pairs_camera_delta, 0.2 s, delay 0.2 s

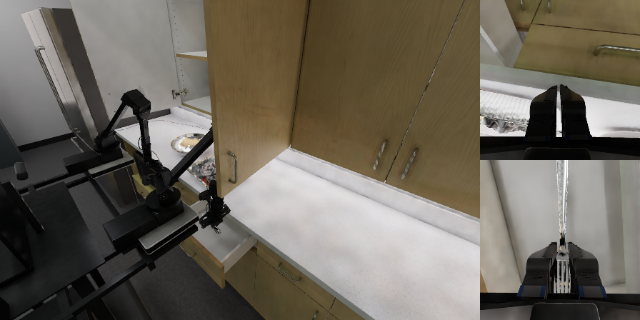R -127 322 1052, -16 65 74, 78 -37 50, 14. L -376 123 1266, 48 57 67, -70 -21 68, 3. Camera 780, 0 -85 -52

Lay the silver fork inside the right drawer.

R: position x=-18 y=+55 z=+23 rotation rx=-2.2 ry=-8.3 rz=-2.3 grip=-14 | L: grip=+1
